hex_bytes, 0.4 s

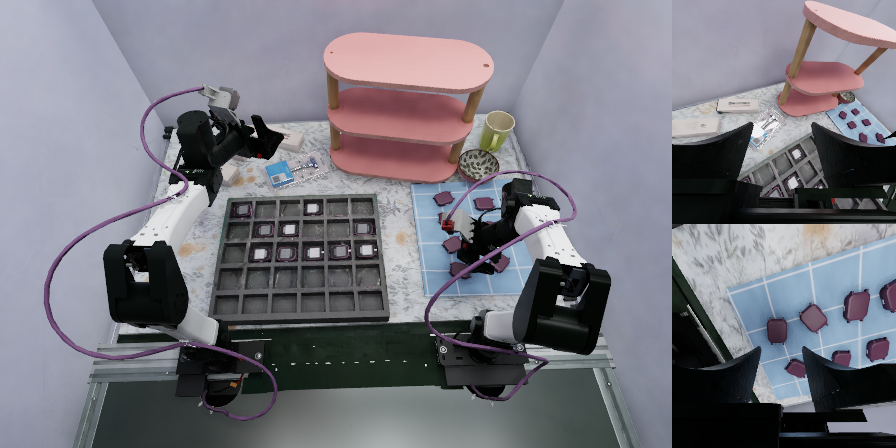R 305 858 412, -45 89 13, 25 -2 97, 64. L -191 660 652, 52 15 84, 84 -24 -48, 91. Camera 938, -3 86 51, 100 3 0

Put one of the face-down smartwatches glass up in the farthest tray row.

80280380180381480C4D5800800800800800800000
